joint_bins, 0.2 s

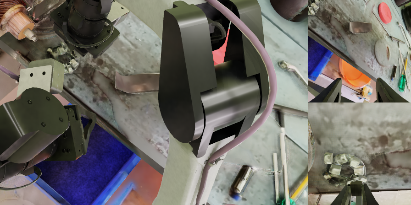R joints 18 116 83 -57 0 62, 355 -118 55, 0 0 -100, -70 -71 0, 11. L joints -62 76 35 5 -5 -61, 188 -96 142, 45 -67 -59, -18 -71 68, 38. Camera -1 0 707, 34 -34 -88, -12 -94 32

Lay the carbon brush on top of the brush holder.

128 128 128 127 128 128 0 128 128 128 128 128 128 111
